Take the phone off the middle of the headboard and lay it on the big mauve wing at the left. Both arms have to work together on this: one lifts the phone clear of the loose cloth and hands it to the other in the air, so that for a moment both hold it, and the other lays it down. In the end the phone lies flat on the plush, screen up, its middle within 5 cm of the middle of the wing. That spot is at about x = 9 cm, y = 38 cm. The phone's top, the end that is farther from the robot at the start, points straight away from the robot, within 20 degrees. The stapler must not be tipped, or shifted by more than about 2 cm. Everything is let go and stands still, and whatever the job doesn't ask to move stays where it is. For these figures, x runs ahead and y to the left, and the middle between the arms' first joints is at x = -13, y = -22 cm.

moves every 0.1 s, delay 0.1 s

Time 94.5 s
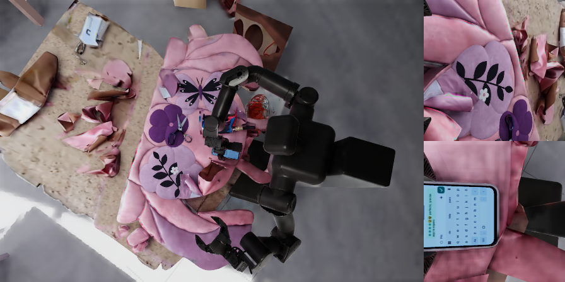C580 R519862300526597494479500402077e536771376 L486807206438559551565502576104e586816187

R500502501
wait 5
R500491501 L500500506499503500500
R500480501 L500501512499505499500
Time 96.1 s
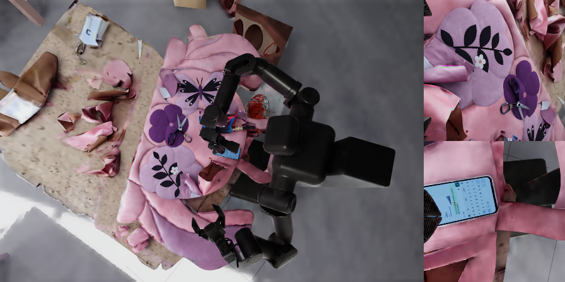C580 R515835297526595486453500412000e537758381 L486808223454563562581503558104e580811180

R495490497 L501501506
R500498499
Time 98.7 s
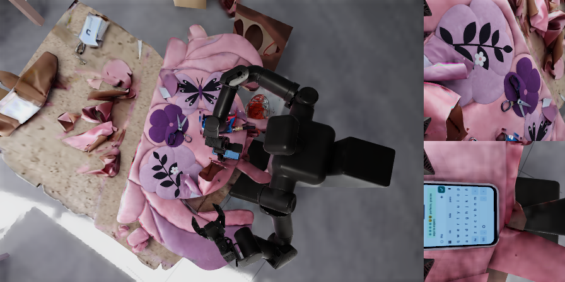C580 R521863301526597496476502403083e536772376 L486809224455564563583503556104e580810180

R501500499500500500460
R501502499500500500460
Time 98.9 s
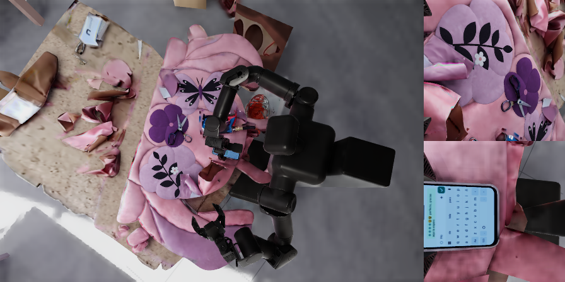C580 R520862301526597496476502403077e536773376 L486809224455564563583503556104e580810180

R501502499500500500460
R502502499500500500460
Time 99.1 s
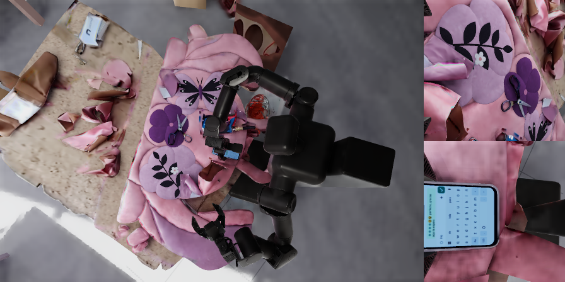C580 R520862301526597496476502403077e536773376 L486809224455564563583503556104e580810180

R502502499
R501502499
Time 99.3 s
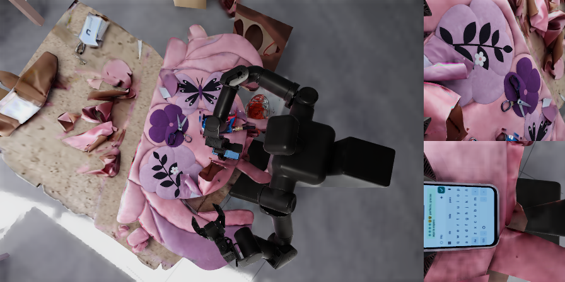C580 R520862301526597496476502403077e536773376 L486809224455564563583503556104e580810180

R501502499
R502502499
R502502499
R501502499
R501502499
R502502499
R501491499 L499500503500502500500
R501481499499501499490 L499500507499503500500
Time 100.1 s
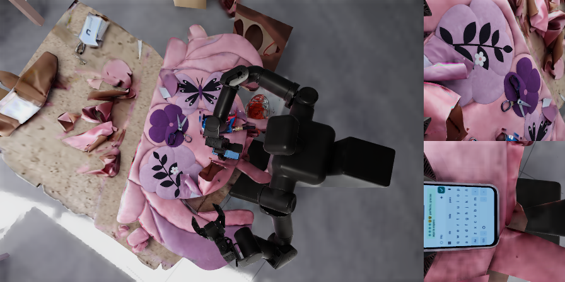C580 R521862301526597496476502403077e536772376 L486809224456564563583503555104e580810179

R497460497499504500490 L499501513499505499500
R493446497499507501490 L500501517499508499500
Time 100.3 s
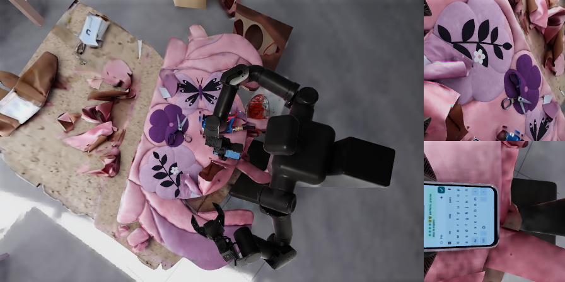C580 R521855300527596495473503404077e536769378 L486809227459565564585503552104e578810178

R486442492498512501490 L499501520498509499500
R481444491498518500490 L499501522498510499500
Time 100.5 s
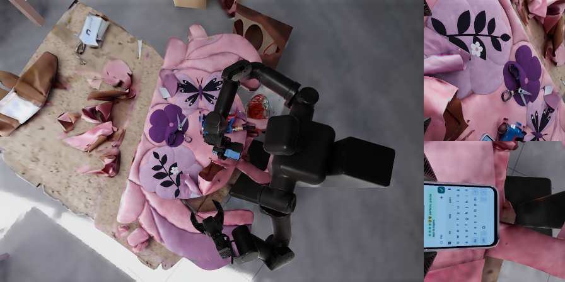C580 R519843299527596491464502407077e537764380 L486809231463566566589503546104e575808177

R477454488498523500490 L499500523498510499500
R474463486498525500490 L498500522498510499500e479486489
